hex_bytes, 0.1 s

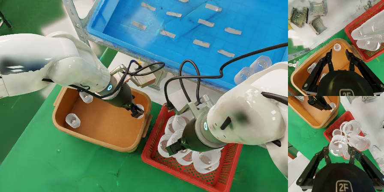R 105 662 133, -9 99 9, 88 4 48, 65. L -26 763 281, 27 95 13, 52 -3 -85, 55. Camera 886, 0 92 38, 100 0 0

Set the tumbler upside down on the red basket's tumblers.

80480B80B7F57E77FFBE77F37FF8278008008006FE
